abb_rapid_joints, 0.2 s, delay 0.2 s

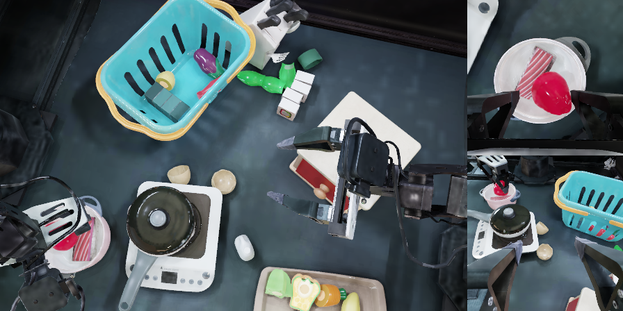R joints -11 -19 51 -42 -14 35, 37 -56 202, 0 93 -38, 100 2 5, 62. L joints -30 -11 45 -1 57 18, -119 263 71, 0 2 -100, -66 75 1, 61. Camera -102 -25 706, 27 7 -96, 24 -97 0
T_ROB_R: MoveAbsJ [-10.6,-19.3,50.9,-42.1,-14.2,34.5], vmax, fine, tool0;
T_ROB_R: g_MoveTo 62.0;
T_ROB_L: MoveAbsJ [-29.8,-11.5,45.0,-0.7,57.0,18.0], vmax, fine, tool0;
T_ROB_L: g_MoveTo 61.5;

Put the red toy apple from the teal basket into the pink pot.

T_ROB_L: MoveAbsJ [-29.9,-13.4,43.8,-0.4,59.4,17.8], vmax, fine, tool0;
T_ROB_L: g_MoveTo 62.0;
